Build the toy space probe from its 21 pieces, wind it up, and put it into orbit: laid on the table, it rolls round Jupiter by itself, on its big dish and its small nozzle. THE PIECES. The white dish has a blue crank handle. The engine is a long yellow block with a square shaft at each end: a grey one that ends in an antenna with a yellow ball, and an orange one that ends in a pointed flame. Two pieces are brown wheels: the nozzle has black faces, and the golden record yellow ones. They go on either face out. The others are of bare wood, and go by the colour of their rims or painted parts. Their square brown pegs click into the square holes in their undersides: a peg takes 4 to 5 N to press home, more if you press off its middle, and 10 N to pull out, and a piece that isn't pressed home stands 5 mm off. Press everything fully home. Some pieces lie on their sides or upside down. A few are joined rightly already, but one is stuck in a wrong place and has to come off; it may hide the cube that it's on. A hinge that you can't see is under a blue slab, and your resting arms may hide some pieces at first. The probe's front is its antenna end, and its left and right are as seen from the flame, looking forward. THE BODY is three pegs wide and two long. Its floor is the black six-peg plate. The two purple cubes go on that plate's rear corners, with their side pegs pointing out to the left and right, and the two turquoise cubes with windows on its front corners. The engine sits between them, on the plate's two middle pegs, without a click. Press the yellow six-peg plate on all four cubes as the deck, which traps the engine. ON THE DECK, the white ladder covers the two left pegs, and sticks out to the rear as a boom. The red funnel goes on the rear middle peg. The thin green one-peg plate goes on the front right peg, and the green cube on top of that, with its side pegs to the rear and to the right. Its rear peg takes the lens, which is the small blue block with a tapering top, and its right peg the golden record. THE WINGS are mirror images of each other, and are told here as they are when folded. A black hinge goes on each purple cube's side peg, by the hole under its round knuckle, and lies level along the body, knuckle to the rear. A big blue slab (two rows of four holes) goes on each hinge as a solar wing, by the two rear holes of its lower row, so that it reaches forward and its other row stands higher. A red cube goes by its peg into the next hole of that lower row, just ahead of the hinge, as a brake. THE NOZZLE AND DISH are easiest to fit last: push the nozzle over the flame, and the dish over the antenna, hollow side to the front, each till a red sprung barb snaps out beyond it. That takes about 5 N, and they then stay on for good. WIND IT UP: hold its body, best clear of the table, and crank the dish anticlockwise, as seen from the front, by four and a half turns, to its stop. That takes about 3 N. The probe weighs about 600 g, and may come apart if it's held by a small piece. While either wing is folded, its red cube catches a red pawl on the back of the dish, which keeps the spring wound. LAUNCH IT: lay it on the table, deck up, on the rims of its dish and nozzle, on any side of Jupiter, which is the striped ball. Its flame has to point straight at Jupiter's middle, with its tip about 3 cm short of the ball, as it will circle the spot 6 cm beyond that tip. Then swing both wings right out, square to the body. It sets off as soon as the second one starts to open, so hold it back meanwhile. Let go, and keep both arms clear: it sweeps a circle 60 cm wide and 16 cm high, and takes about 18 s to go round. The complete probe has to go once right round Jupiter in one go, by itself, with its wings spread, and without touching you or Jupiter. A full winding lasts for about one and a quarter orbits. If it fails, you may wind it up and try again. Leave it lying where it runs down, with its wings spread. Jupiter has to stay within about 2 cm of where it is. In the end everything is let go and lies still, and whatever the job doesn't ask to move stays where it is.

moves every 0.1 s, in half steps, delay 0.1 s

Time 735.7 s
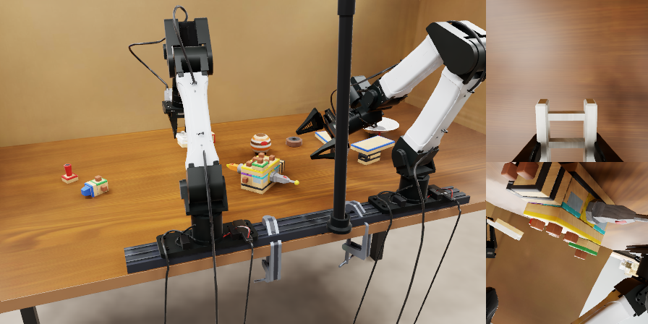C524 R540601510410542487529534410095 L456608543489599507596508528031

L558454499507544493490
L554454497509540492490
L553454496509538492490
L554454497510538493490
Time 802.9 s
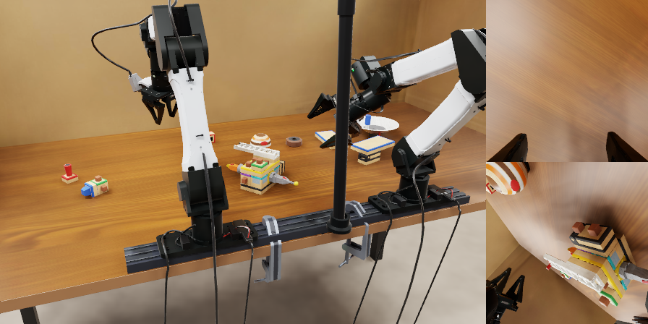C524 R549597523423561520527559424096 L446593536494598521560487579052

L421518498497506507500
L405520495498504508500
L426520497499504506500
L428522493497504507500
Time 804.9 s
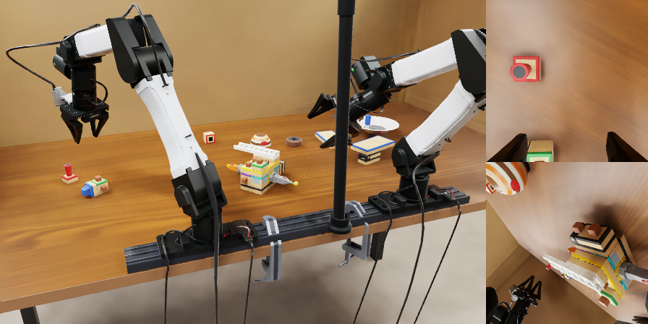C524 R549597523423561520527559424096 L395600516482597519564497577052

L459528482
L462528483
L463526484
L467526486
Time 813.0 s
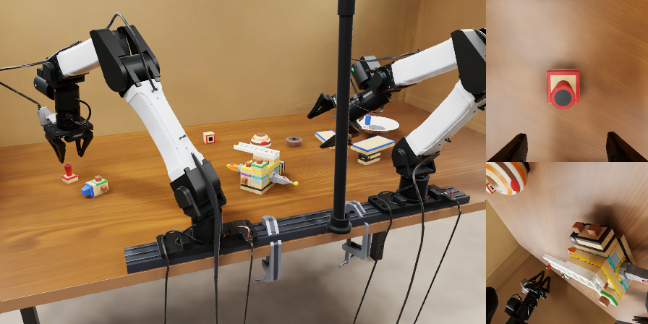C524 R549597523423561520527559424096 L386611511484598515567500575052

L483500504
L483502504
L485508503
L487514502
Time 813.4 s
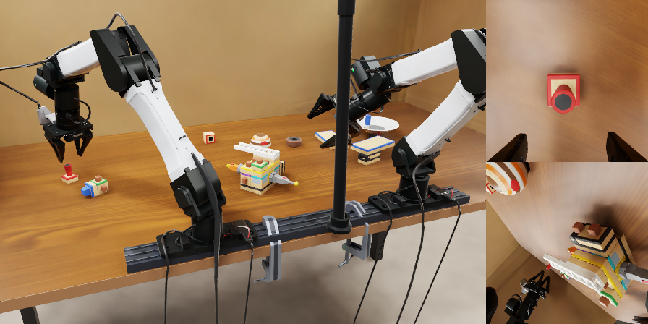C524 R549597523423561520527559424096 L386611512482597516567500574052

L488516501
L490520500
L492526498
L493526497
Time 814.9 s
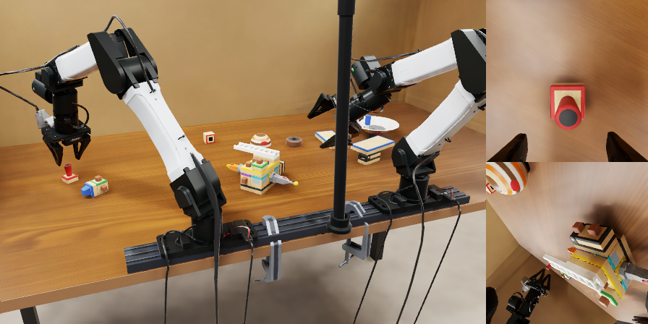C524 R549597523423561520527559424096 L384613512482597516567500575052

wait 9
L500504500
L501506502
L499514503
L499518503
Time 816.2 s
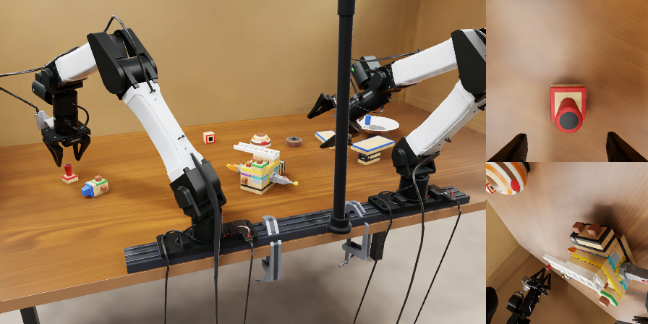C524 R549597523423561520527559424096 L384615512482597516567500575052

L501516502502498499500
L501514502
L499514503
L498514504
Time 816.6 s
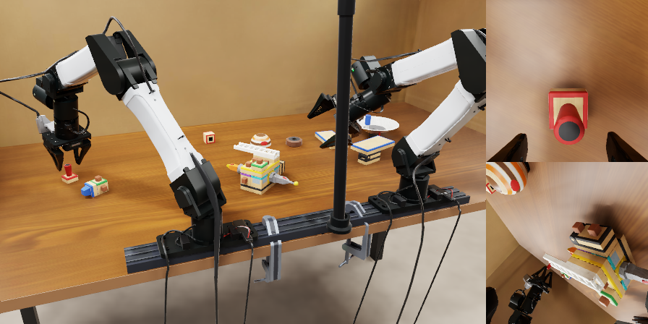C524 R549597523423561520527559424096 L383617513481597516567500575052

L501514502
L501510502
L501504502
hold
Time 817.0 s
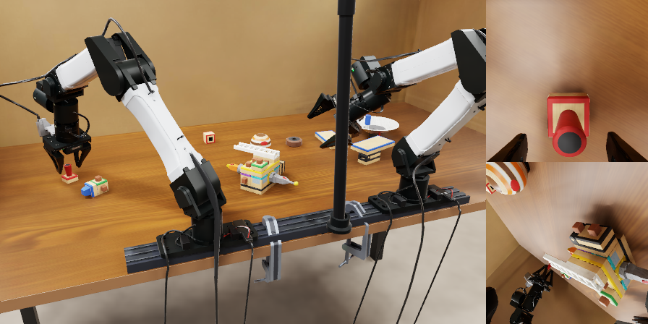C524 R549597523423561520527559424096 L383620513482597516567500575052

hold
hold
L501500502500498500460
L501500502499498498460
L501500502500498500468
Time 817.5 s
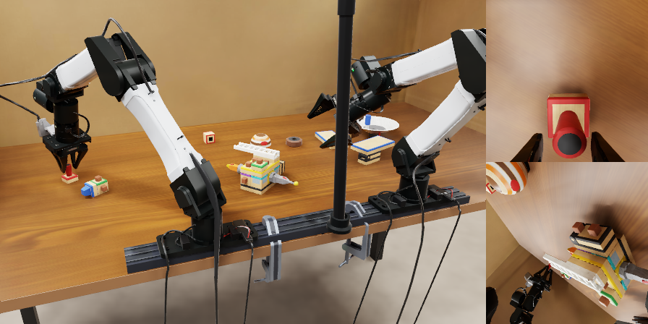C524 R549597523423561520527559424096 L383620513481597516567500575025

L501498502500498500482
L501500502500498500482
L501500502500498500482
L501496502
L501492502
L503478505
L506466508
L517444522
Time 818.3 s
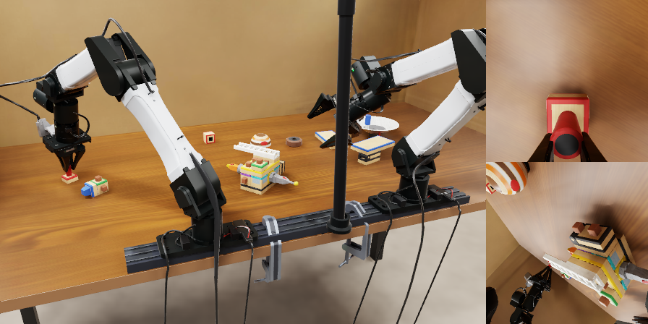C524 R549597523423561520527559424096 L383620512482597516567500575018

L525424536505498504490
L536414553509498506490
L548406567511498509490
L547404562512496511490
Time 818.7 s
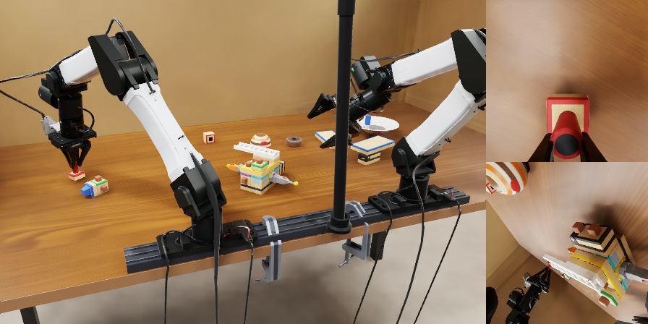C524 R549597523423561520527559424096 L389617514487598513566499575018

L549398561515494514490
L554398558515494514490
L564402555511494512490
L549422539508494509490
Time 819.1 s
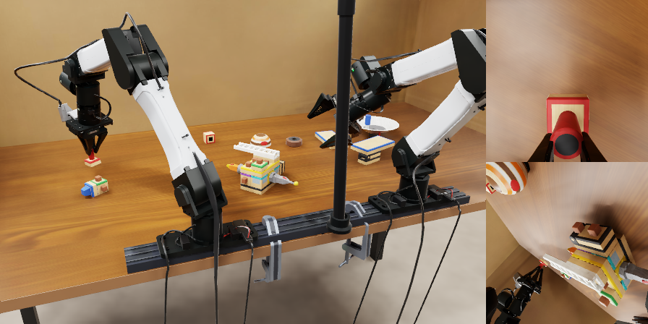C524 R549597523423561520527559424096 L398610523485598516566498575018

L550432534507494507490
L556430532508494509490
L572422538510494508490
L559428530510496508490
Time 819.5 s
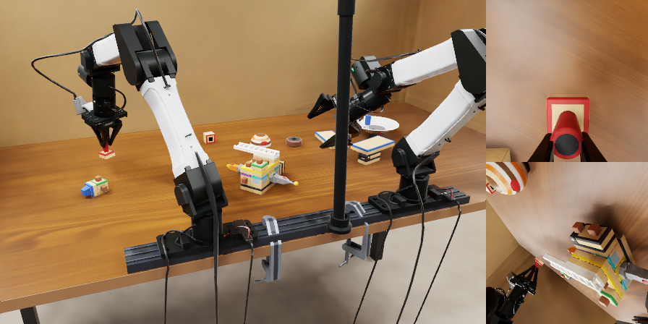C524 R549597523423561520527559424096 L407607528486598515565498576018

L562436523509494506490
L569446516505492504490
L586444519504494502490
L566446518505496504490
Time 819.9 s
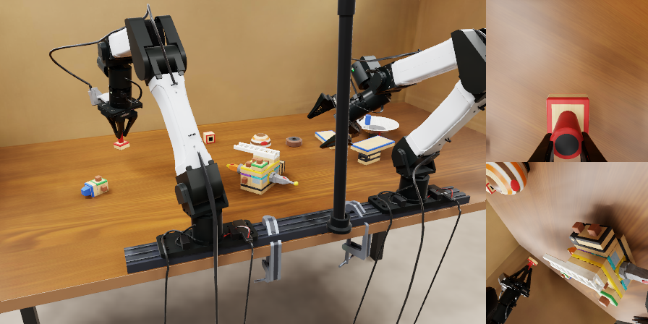C524 R549597523423561520527559424096 L417603532486598516564497577018

L565444514506494505490
L569446509506492505490
L585442508506492505490
L566446508508496504490
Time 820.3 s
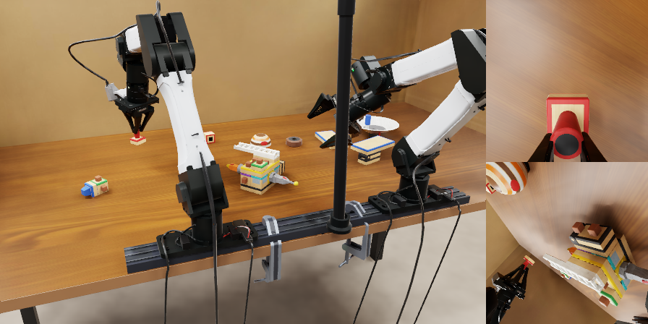C524 R549597523423561520527559424096 L428600535486598516563496578018

L565448504508494504490
L571452498505492504490
L587450499505494504490
L566450501505496504490
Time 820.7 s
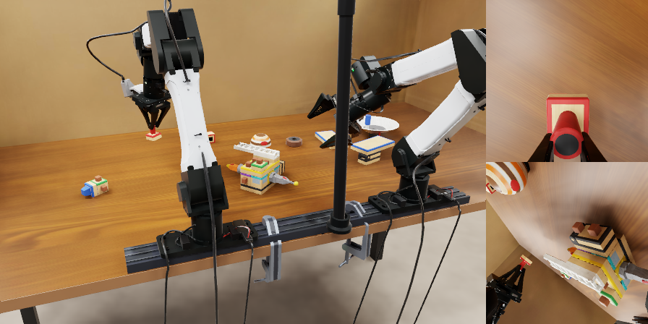C524 R549597523423561520527559424096 L437598536486598516562496579018

L564452495506494505490
L568452490506492505490
L584448489508494504490
L565452492508494504490
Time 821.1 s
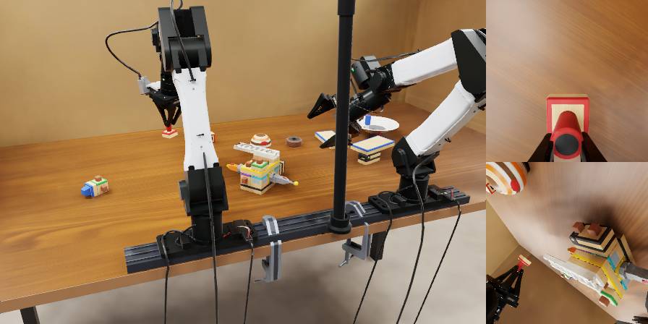C524 R549597523423561520527559424096 L449596536486598514561497579018

L560454486508492504490
L566458479505492504490
L584456474505494504490
L563458482508494504490
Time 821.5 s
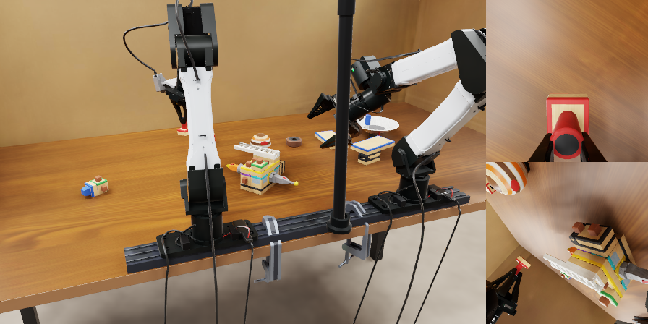C524 R549597523423561520527559424096 L462594535487598514560497580018

L559458477508492504490
L562460470505492504490
L580460465505494504490
L558462475508494504490
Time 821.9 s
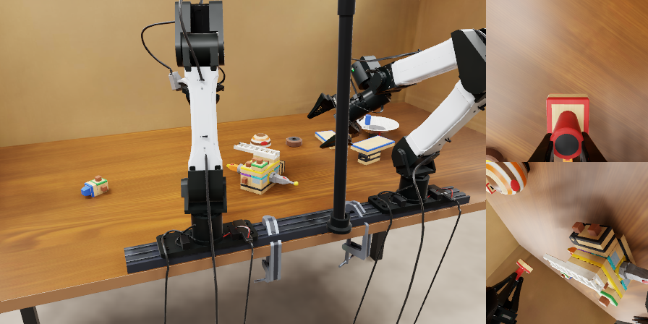C524 R549597523423561520527559424096 L471592532486598513559497580018

L555464470508492504490
L558466461508492504490
L574464452506494505490
L553464464508494504490
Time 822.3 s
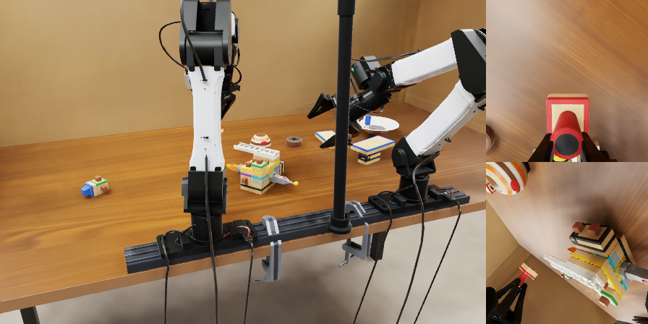C524 R549597523423561520527559424096 L484591528486598513559498581018

L547468463508492504490
L548474453506492505490
L564474442506492505490
L563478440507492507490
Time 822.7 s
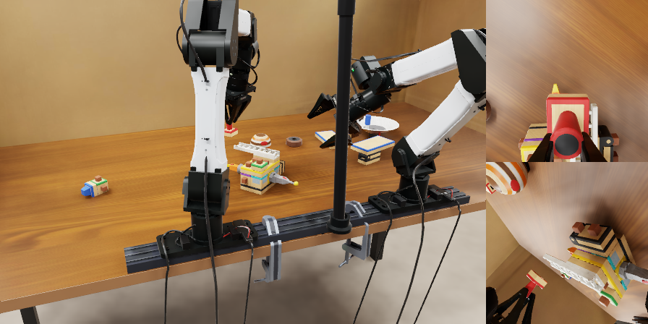C524 R549597523423561520527559424096 L494590521485598512558499581018

L551482446507490507490
L538486453507490507490
L521484464508492504490
L515484468508494504490
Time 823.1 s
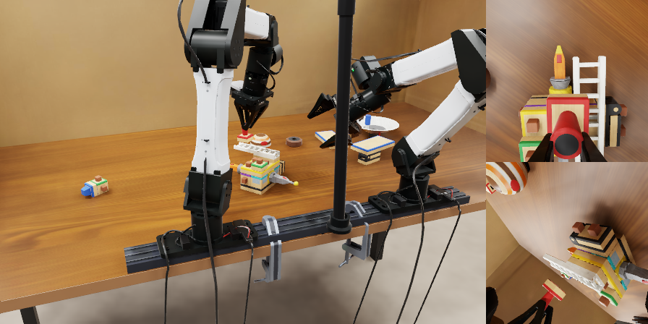C524 R549597523423561520527559424096 L503592514482598510557501582018

L511486473508496504490
L512488475508498504490
L513488479508498504490
L509484484509498503490
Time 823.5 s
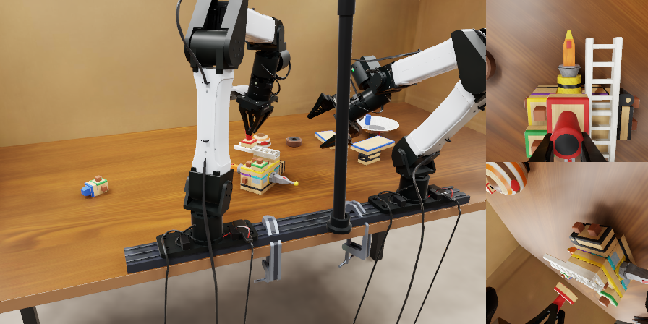C524 R549597523423561520527559424096 L505593510480598509555504583018

L507486488509498503490
L503488491510498500490
L503490493510500500490
L503488493510500500490
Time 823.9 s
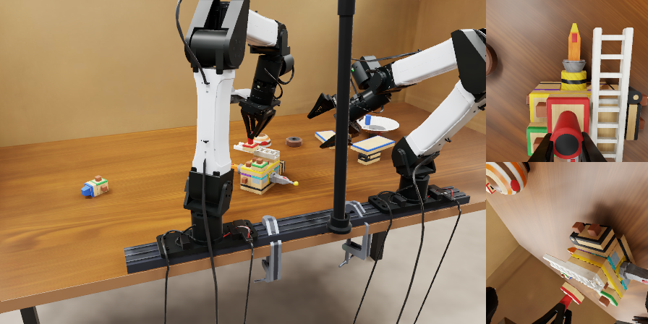C524 R549597523423561520527559424096 L506595508479597508554504584018

L504484495510502500490
L503480498510502500490
L503478498510502500490
L503478498508502502490
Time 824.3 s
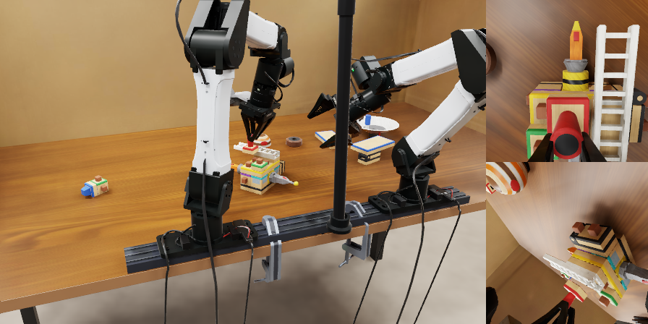C524 R549597523423561520527559424096 L506597507479597508554504584018

L502476499508502502490
L502476499510502500490
L502476499510502500490
L502476499508502502490
L502476499508502502490
L502476499510502500490
L502476499510502500490
L502476499508502502490
L502476499508502502490
L502476499510502500490
L503478498512502499490
L504480495513502498490
L504484492518504498490
L505486489519504496490
L506488491515502497490
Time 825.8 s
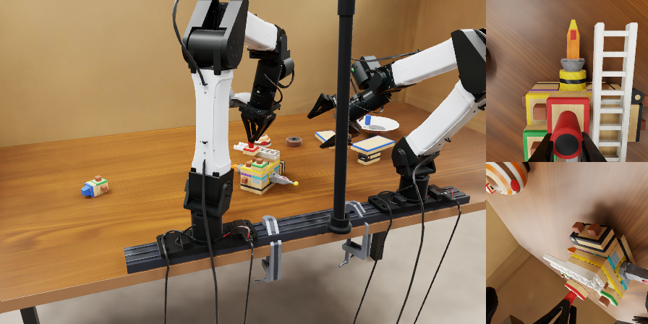C524 R549597523423561520527559424096 L507598507481597512555500584018

L507490496509502499490
L509490499506500501490
L512490499
L513492501
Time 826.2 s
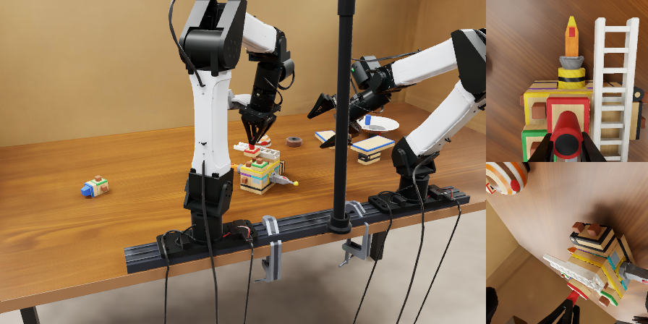C524 R549597523423561520527559424096 L507598507482597514555498584018

L510492500
L508492502
L507490503
L507490503
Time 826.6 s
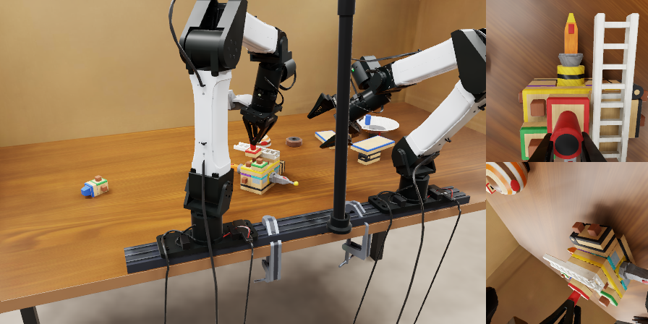C524 R549597523423561520527559424096 L508598506482597514554498584018

L507490503
L507490503
L506490501
L504490502
L502490503
L502490503
L502490503
L502490503
L502490503
